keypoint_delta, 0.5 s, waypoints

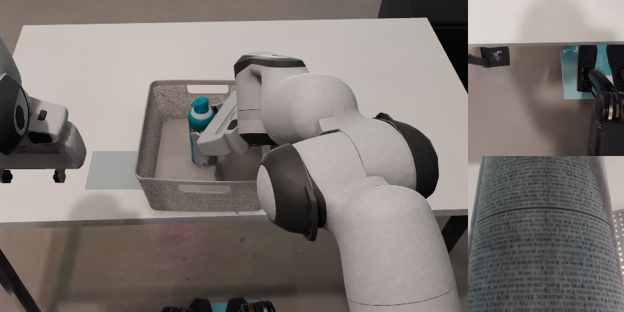R -66 811 850, -82 42 38, -42 0 -91, 78. L -344 655 552, 1 100 0, 100 -1 0, 78. Camera 948, 0 74 67, 100 0 0

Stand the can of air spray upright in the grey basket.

R542466481500499500501500500 L500500500504500500495500500
